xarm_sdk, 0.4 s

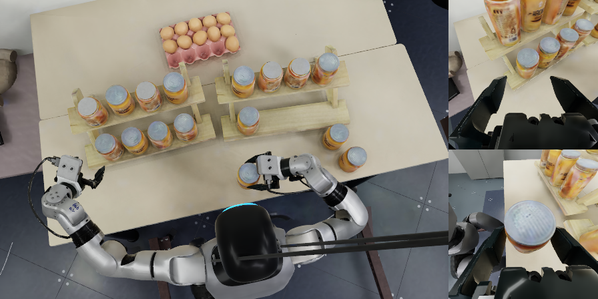R 211 -59 118, 7 84 -53, 100 -9 -1, 64. L 302 361 172, 69 -38 -62, -48 -88 1, 74. Camera 12 48 1270, 24 -4 -97, -17 -99 0
right.set_servo_cartesian([211.1, -58.9, 118.2, -179.4, -57.9, 84.3])
right.set_gripper_position(660)
left.set_servo_cartesian([301.8, 360.6, 172.4, 179.4, -51.7, -28.3])
left.set_gripper_position(767)

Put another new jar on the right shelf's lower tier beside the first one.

right.set_servo_cartesian([259.7, -101.5, 119.0, -180.4, -58.1, 73.0])
right.set_gripper_position(228)
left.set_servo_cartesian([301.8, 360.6, 172.4, 179.3, -51.6, -28.3])
left.set_gripper_position(770)
